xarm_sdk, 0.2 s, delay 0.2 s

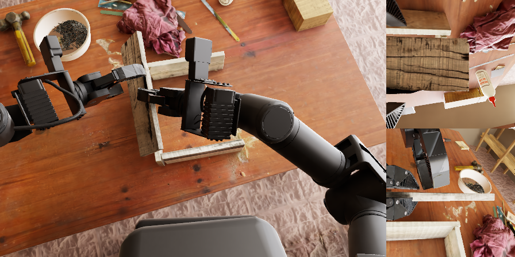R 420 119 201, 40 66 -64, 21 -75 -63, 14. L 467 146 185, 49 -65 -58, 6 -64 77, 108. Camera 150 -1 868, 27 2 -96, 0 -100 -2
right.set_servo_cartesian([419.7, 118.8, 201.2, -135.6, -26.0, -7.1])
right.set_gripper_position(107)
left.set_servo_cartesian([467.4, 146.0, 185.0, 127.3, -15.8, 25.4])
left.set_gripper_position(850)

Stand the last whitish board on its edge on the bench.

right.set_servo_cartesian([431.5, 57.2, 203.4, -145.1, -27.7, -4.1])
right.set_gripper_position(0)
left.set_servo_cartesian([461.2, 186.0, 206.7, 127.3, -16.2, 25.8])
